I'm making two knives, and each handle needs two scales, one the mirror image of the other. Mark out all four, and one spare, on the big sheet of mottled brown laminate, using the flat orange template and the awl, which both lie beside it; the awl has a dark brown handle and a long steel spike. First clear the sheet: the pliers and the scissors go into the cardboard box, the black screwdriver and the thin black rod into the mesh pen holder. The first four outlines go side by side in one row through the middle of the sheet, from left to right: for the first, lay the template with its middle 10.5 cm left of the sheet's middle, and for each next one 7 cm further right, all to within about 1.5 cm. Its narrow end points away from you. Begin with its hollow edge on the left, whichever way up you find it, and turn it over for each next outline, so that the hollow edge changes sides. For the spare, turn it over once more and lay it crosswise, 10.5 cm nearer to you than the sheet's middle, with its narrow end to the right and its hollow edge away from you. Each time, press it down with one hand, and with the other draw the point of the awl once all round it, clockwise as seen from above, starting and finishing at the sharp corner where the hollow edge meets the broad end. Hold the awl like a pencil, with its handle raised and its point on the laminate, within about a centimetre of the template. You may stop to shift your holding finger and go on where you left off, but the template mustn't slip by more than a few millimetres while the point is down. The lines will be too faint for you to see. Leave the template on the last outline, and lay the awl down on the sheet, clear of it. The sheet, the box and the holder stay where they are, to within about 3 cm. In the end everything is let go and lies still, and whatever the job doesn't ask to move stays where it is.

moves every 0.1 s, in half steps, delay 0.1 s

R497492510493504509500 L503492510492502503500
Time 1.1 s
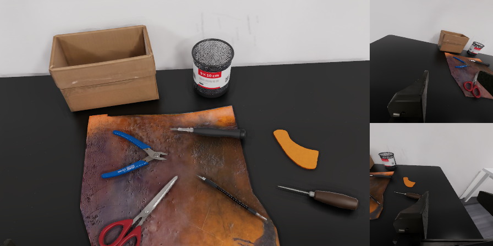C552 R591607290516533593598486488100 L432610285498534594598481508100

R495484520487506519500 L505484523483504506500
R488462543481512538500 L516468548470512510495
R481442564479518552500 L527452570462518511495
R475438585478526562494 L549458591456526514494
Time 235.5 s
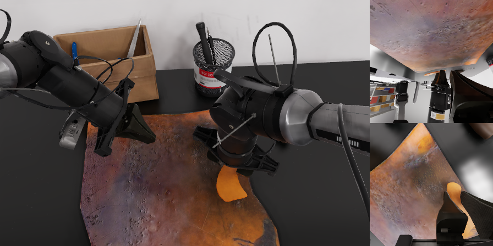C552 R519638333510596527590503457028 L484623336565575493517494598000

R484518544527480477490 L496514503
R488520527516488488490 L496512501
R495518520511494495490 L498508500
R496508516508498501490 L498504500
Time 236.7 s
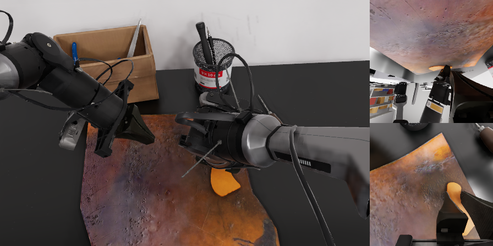C552 R517642339516591539594499465028 L484625337564576494516494598000

hold
hold
R500500500500500500524
R500500500500500500524
R500502500500500500521
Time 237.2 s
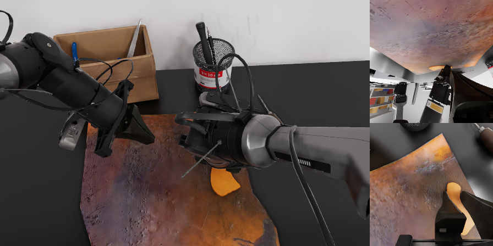C552 R517642339516591540594499466048 L484625337564576494516494598000

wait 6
R500488498
R500474498
R500452502503488510500
R497430508505474521500
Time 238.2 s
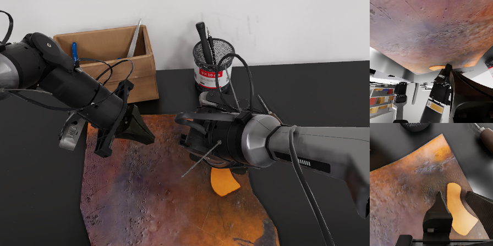C552 R517640338513591539595500468051 L484625337564576494516494598000

R501434522514456532507
R502450534521446539507
R512466544533444537509
R520468551542446532505
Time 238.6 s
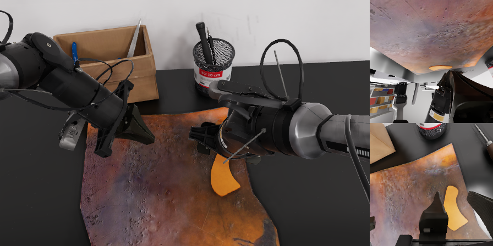C552 R518636342487588545598518492060 L484625337564576494516494598000

R537460557553452527507 L514486504502498500500
R527460542544472516505 L514486504
R537456543551478511500 L527472510506500499500
R558452546560486502505 L573476526508502497500
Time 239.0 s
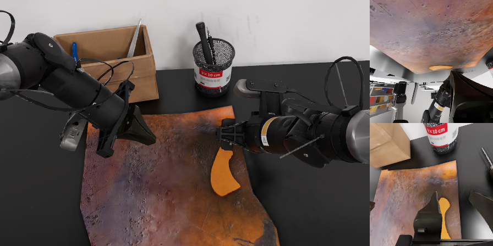C552 R524635348467575558594529518067 L485625336564576493515496599000

R586448554573490496505 L616484537510502497500
R606450550575498486507 L647514535506502497500
R611456543572504477505 L656540529
R589480530554504475500 L635556518498500498500
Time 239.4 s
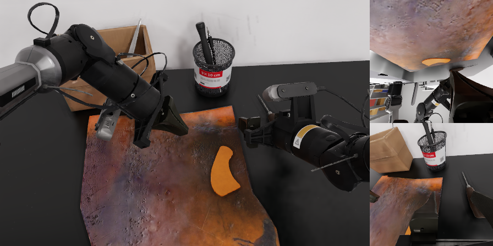C552 R539631355467551579594515530076 L505627341564577494518493598000

R568500521540504475500 L616560511
R537500513522502485500 L580548508498498498500
R517494506513502492500 L555536509498498498500
R509486505508502497500 L531514510
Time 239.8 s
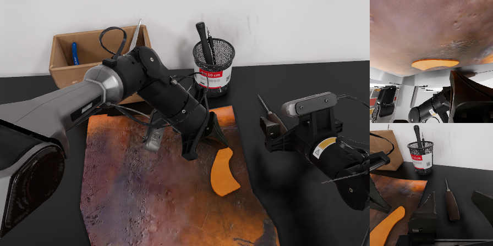C552 R546633357472542586595501531076 L519638341563577491519496598000

R505486505506502499500 L519498511
R505486505 L513490508
R503488504 L513488508
R504488503 L511488506
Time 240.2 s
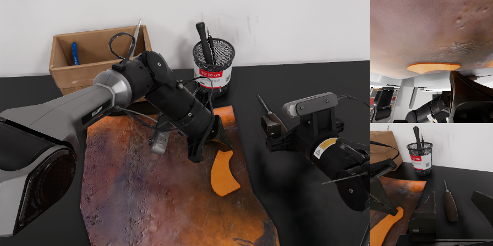C552 R546632357473541587595500530076 L519639341563577491519497598000

R504490503 L511488506
R502490502 L509490505
R502492502 L508492503
R500492502 L504494503
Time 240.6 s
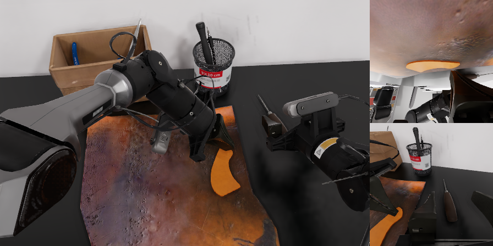C552 R547632357473541587595499530076 L521638342564576491518496598000

R500496502
hold
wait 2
R497516504500500500493 L498504502500494500500
R495534507500500500493 L498508502500488500500
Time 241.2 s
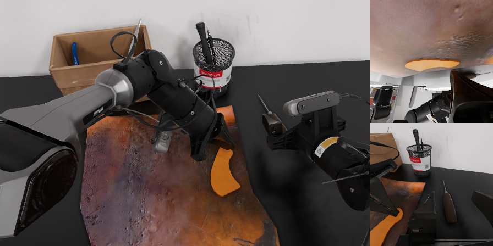C552 R547631357473540588595499530073 L521638342564576492518495598000

R493548509500500500488 L498508500500490500500
R491558509498500500491 L498506498500494502500
R491554507498500500491 L499510496
R491550505500500500495 L499516496
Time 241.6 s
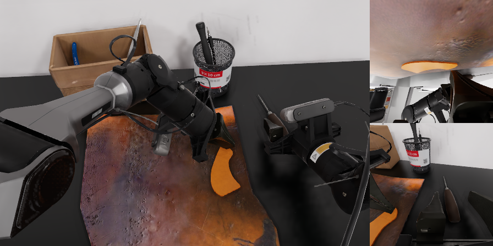C552 R547639358474541588596499529059 L521639343565576496513495599000

R492536503 L495526493
R492526501 L491532491
R492508501 L489538489
R494496499 L487538490
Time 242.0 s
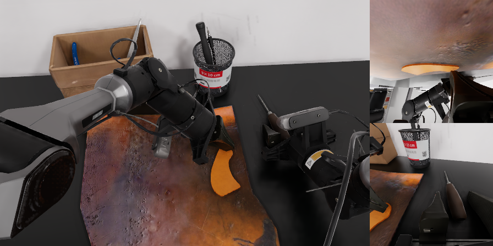C552 R547643359474540588596499528057 L521641342565576496512494599000

R494496499500498500460 L487534490
R494498499500498500460 L487532490
R494502499498498500460 L487532490
R494502499498498500478 L487532492495502505500
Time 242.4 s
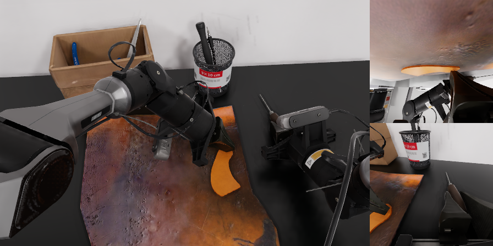C552 R547642359474540588596499528022 L521641342566575497512493599000

R496502499498498500479 L487532490495502505500
R496502499498498500479 L487532490495502505500
R496502499498498500479 L487530492
R496502499 L489528492
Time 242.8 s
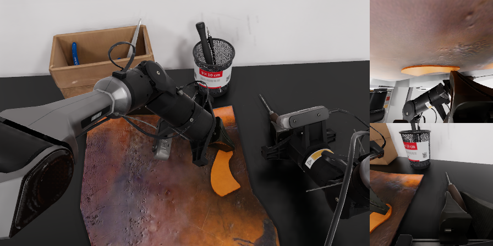C552 R547642359474540588596499529022 L521641342566575497512493599000

R496502499 L489528492
L489528492
L489526492
L489526492
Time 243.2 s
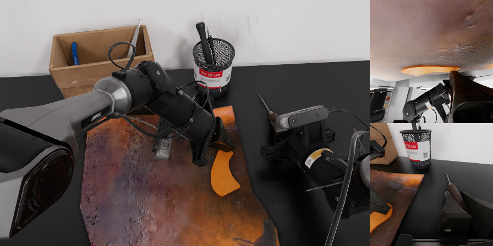C552 R546642359473540588596499529022 L521641342566575497512493599000

L489526492
L489526492
L489526492
L489526492
L489526492
R500482500 L487534490
R500462500 L483544488
R506424497505500495490 L481552487
R513396494510500487490 L479558487497500506500
R539390479502500466490 L478564487497500508500
